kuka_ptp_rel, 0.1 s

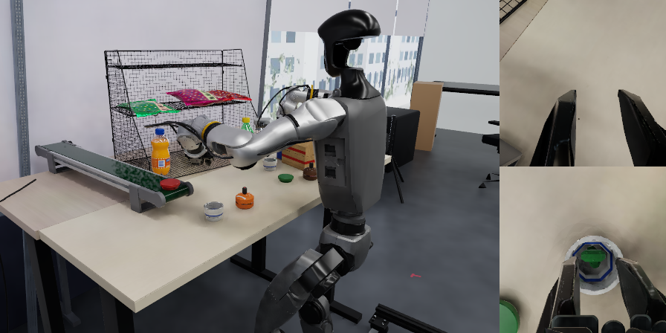R joints -70 -54 51 14 81 75 -3, 346 -156 63, 31 16 -94, 48 -88 1, 27. L joints -44 63 -26 11 -30 35 -63, 345 170 103, 35 -62 -70, -87 -49 -1, 28. Camera -401 902 443, 59 -75 -32, -78 -62 1

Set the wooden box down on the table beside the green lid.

R: PTP_REL {A1 1.18, A2 -1.49, A3 -3.54, A4 -0.75, A5 6.20, A6 0.35, A7 -7.56}
R: GRIP(25.7)
L: GRIP(29.3)
